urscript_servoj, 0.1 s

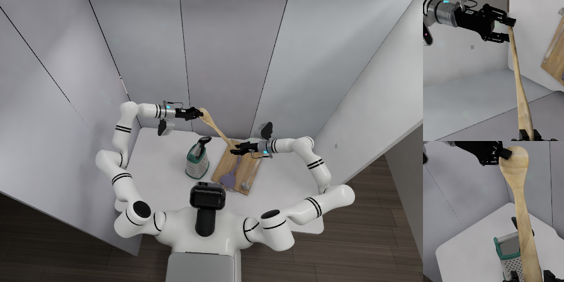R joints 36 55 -98 -92 -60 -67 158, 383 -115 392, 26 73 -63, 81 -52 -26, 38. L joints -61 -71 86 56 72 78 -28, 501 61 485, 34 -83 -44, 4 48 -88, 7. Camera -186 -24 1324, 54 2 -84, 7 -100 2
servoj([0.6336, 0.9624, -1.7049, -1.6101, -1.0524, -1.1675, 2.7556]) # right
rq_move(99) # right
servoj([-1.0589, -1.2338, 1.5010, 0.9744, 1.2557, 1.3587, -0.4964]) # left
rq_move(226) # left

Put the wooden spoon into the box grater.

servoj([0.6130, 0.9362, -1.6719, -1.6017, -1.0211, -1.2004, 2.7396]) # right
rq_move(97) # right
servoj([-1.0574, -1.2342, 1.5020, 0.9754, 1.2562, 1.3613, -0.4965]) # left
rq_move(255) # left
